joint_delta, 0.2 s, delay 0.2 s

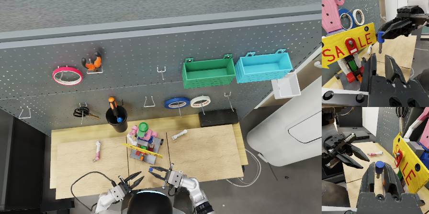R joints -1 -21 27 -5 12 -12 46, 195 30 215, 27 96 -7, 96 -27 6, 14. L joints 22 29 -11 2 -2 -50 -31, 172 73 191, 65 -76 -1, -72 -61 -33, 17. Camera 75 -10 1257, 36 2 -93, 8 -100 1

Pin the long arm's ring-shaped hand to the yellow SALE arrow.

R500500500500500500500486 L450593627412662498512501
